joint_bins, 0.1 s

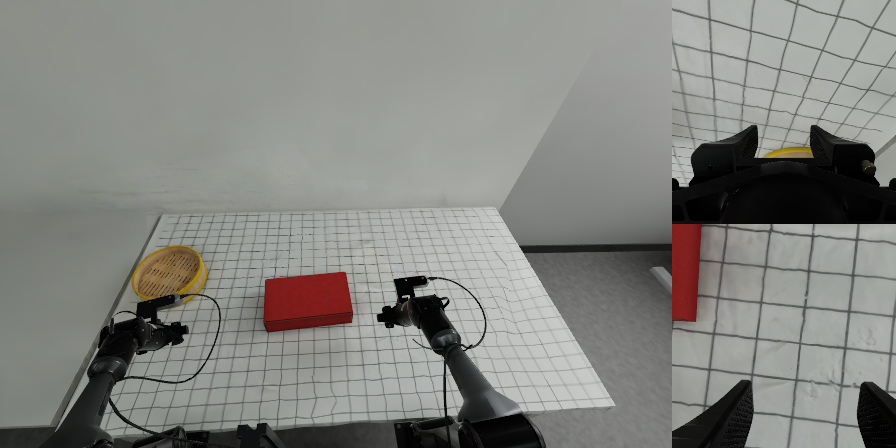R joints 6 72 -46 1 45 1, 279 -265 128, 38 4 -92, 12 -99 0, 55. L joints 13 67 -40 -1 45 0, 244 365 111, 35 10 -93, -26 96 0, 54. Camera -94 -61 910, 68 -4 -73, -4 -100 2

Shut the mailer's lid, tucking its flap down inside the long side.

128 128 128 128 128 127 142 128 128 128 128 128 128 139
